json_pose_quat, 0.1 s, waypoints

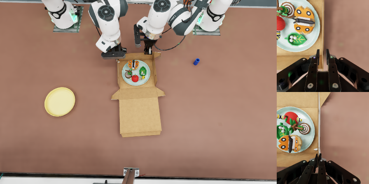R 335 -114 86, 0 -1 -100, 8 -100 1, 6. L 299 66 106, -3 -14 -99, -99 -9 4, 19. Camera 838 29 927, -32 -1 -95, -2 100 0
{"right": {"position": [0.335, -0.114, 0.086], "rotation": [0.006, 0.999, 0.039, 0.001], "gripper": 0.006}, "left": {"position": [0.299, 0.066, 0.106], "rotation": [0.062, 0.739, -0.670, 0.038], "gripper": 0.019}}

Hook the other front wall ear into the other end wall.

{"right": {"position": [0.335, -0.115, 0.085], "rotation": [0.003, 0.999, 0.040, 0.003], "gripper": 0.000}, "left": {"position": [0.300, 0.107, 0.118], "rotation": [0.006, 0.751, -0.660, 0.001], "gripper": 0.072}}
